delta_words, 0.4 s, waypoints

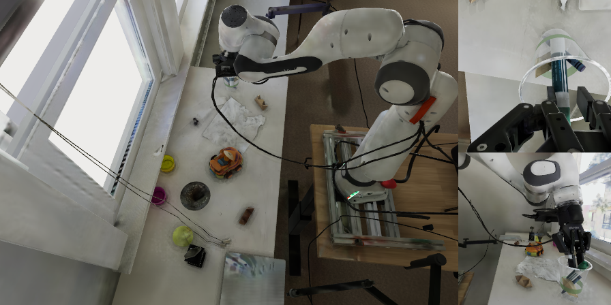R 1 863 809, -3 94 35, -100 0 -8, 30. Camera 974, 0 89 45, 100 1 0

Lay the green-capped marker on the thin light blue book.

R right 4 down 18 away 4 ccw 2 open 1
